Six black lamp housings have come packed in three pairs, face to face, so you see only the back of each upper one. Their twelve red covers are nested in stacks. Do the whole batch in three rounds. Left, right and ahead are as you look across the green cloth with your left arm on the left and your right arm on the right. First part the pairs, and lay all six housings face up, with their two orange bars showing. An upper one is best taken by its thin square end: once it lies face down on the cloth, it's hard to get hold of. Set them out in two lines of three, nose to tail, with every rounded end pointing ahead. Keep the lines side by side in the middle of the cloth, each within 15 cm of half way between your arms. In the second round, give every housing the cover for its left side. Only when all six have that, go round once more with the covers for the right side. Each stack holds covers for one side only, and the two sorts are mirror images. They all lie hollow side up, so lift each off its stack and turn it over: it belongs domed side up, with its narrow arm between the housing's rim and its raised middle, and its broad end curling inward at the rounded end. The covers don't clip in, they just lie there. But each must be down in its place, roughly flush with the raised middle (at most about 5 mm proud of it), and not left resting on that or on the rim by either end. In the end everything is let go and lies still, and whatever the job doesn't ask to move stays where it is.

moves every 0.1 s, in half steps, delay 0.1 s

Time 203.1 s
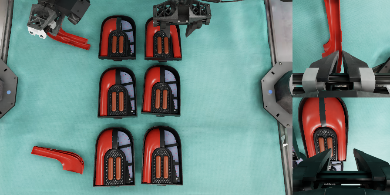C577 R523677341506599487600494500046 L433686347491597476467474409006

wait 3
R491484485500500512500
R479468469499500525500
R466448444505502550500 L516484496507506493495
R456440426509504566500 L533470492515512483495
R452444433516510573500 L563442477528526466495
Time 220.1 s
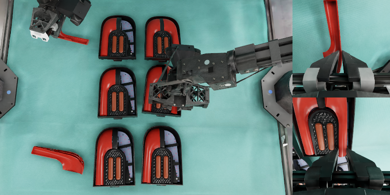C577 R520682287504599485599494489015 L433687345492597475472474407004

R496496500
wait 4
R503498502
R508500502500498500490
R512500500500496500490
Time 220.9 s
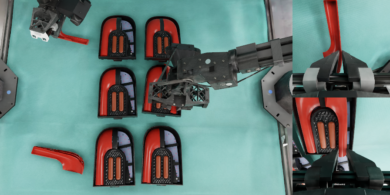C577 R519681287502599485599496489015 L433687345492597475472474407004

R516504500499494497490
R516506500
R515508502
R513508501
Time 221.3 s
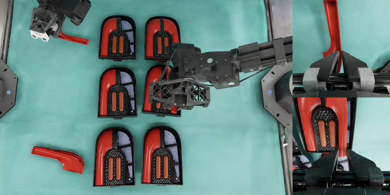C577 R519680286502599484599497490015 L433687345492597475472474407004

R513508501
R513508501
R513508501
R509506501
R504502500
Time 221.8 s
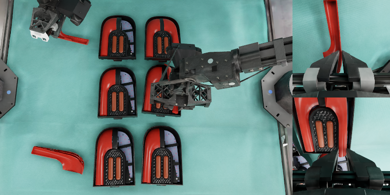C577 R521681286503599484600496491015 L433687345492597475473474407004

hold
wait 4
R500508500
R499514502
R499514502
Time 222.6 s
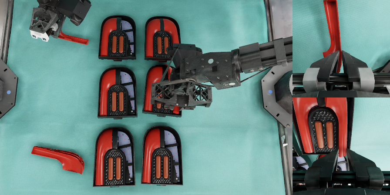C577 R521681287503599485600496492015 L433687345492597475473474407004

R500516500
R502514501
R502514501
R502512501501500498517
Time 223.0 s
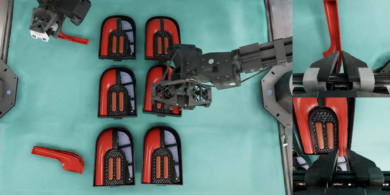C577 R521682287502599485600497491015 L433687345492597475473474407004

R502512501501500498517
R502510501499500497514
R500510500
R500506500
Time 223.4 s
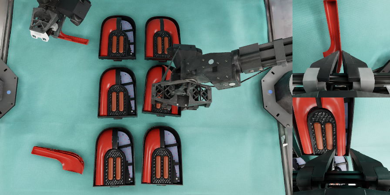C577 R521682287502599485600496492030 L433687345492597475473474407004

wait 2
R497492501
R499482502
R498476515500500500510
R493472526501500503510
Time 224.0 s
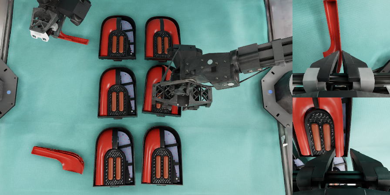C577 R522683287505599484599494492032 L433687345492597475473474407004

R492470533501502505506
R491470527501502505500
R490472517501500505500
R491476515501498505506
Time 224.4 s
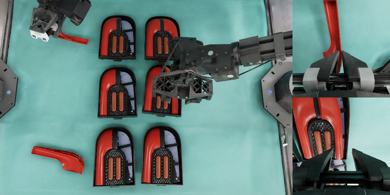C577 R523681292506599485599493491040 L433687345492597475473474407004

R492476514500498507506
R490476517500500507500
R491476518501502505500
R491478518
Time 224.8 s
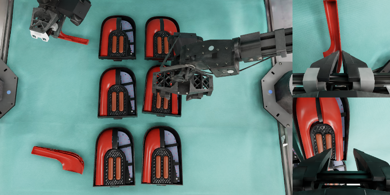C577 R523680294506599485599493491045 L433687345492597475473474407004

R490478513500500507500
R490480505500500507500
R489480503500500507500
R490482501
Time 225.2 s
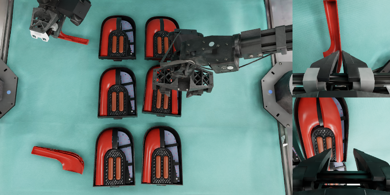C577 R523680296506599485599493491045 L433687345492597475473474407004

R490482501
R490482501
R493486500
R496492500
R497496501
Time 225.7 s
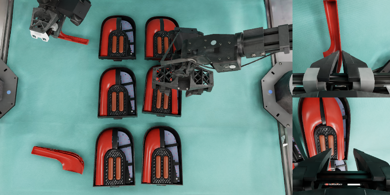C577 R522678296503599485599495491045 L433687345492597475473474407004

hold
hold
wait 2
R492502514500500500491
R482506529500500500491
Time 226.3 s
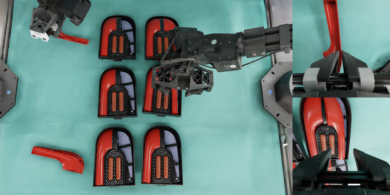C577 R521677296503599485600496491044 L433687345492597475473474407004

R472512551499500497479
R466520564500500496484
R477518545500500496491
R481518540500500496486
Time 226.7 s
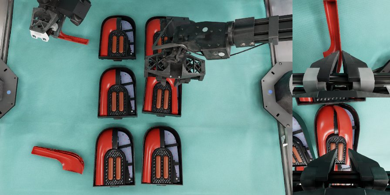C577 R516677304501599485600497491022 L433687345492597475473474407004

R480518537500500496486
R479518539500500496493
R487516532
R492522521499500497494
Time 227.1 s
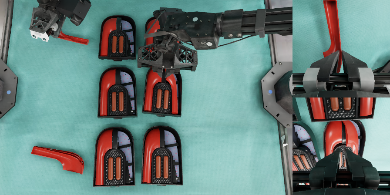C577 R512678311502599485600497491006 L433687345492597475473474407004

R495526511499498497494
R495528509
R497528510
R498524508
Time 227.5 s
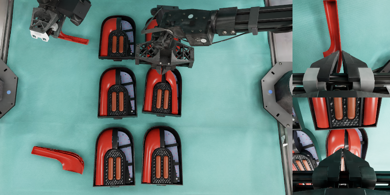C577 R511681313502599485600497492000 L433687345492597475473474407004

R500524504
R499524502
R502526501
R503522499
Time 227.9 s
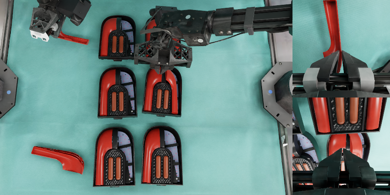C577 R510683314501599485600497491000 L433687345492597475473474407004

R505518499
R507514500
R508514498
R507514497
R508514498
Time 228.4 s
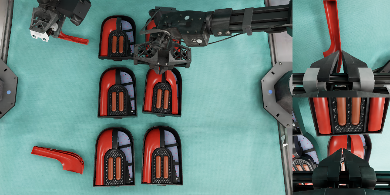C577 R510684314501599485600497491000 L433687345492597475473474407004

R505512499
R505508499
R504504500
R504504500
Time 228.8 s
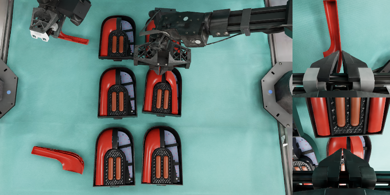C577 R510685314502599485600496491000 L433687345492597475473474407004

R503502499
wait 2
R505500499
R513502498
R514500499
R514494499
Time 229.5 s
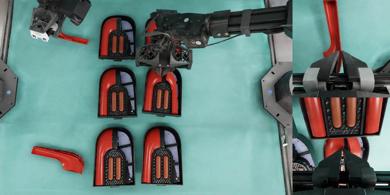C577 R512687314504599485600495492000 L433687345492597475473474407004

R511492502
R512494500
R511490502
R508490502
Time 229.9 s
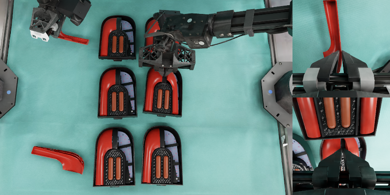C577 R514687314504599484599495491000 L433687345492597475473474407004

R503490502
R501492503
R501490503
R501490503
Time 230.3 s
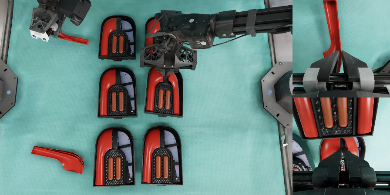C577 R515687313504599484600495492000 L433687345492597475473474407004

R501492503
R499492502
R498494503
R499496502
R497496501
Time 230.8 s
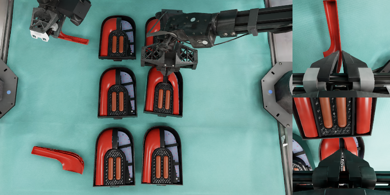C577 R515686314503599484600495491000 L433687345492597475473474407004

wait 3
R497492498
R496484500
R499472483502500501514
R502466466502500501510
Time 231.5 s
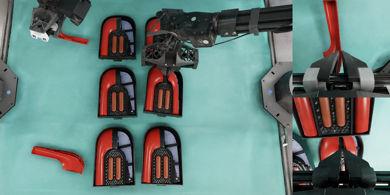C577 R515685314504599485599495491003 L433687345492597475473474407004

R509468447501500503522
R517478438500498500514
R517490449498498499508
R516494458498500499514
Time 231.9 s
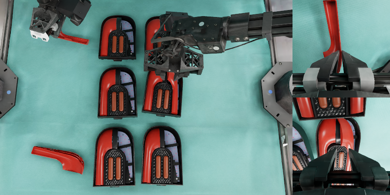C577 R517679306503599485600496492024 L433687345492597475473474407004

R516496463498502499514
R511494462500500500508
R510496464
R508498472
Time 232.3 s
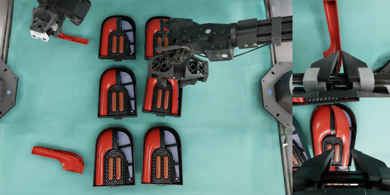C577 R519678302503599485600496491038 L433687345492597475473474407004

R506500478498500499509
R506500478498500499509
R507500476500500500505
R508500475
